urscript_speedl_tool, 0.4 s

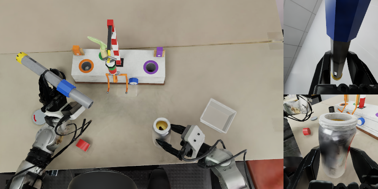R 65 816 132, -83 29 48, 54 20 82, 48. L -231 664 252, 2 -86 51, 50 45 73, 26. Camera 924, 0 96 29, 100 0 0

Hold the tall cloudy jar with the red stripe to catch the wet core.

speedl(in_tool([-0.048, 0.052, -0.054, -0.42, 0.35, -0.26]), a=5) # right
rq_move(239) # right
speedl(in_tool([0.001, 0.000, 0.000, 0.00, 0.00, 0.00]), a=5) # left
rq_move(255) # left
